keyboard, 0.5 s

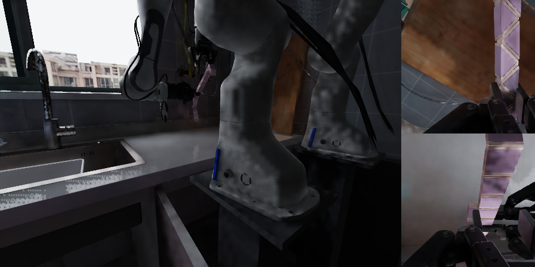R 9 -134 797, -5 99 12, -90 1 -44, 40. L -18 -39 852, 89 2 45, -25 -80 54, 16. Camera 183, 0 19 98, 100 0 0

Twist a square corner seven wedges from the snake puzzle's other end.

R> s1 L> s1 x15
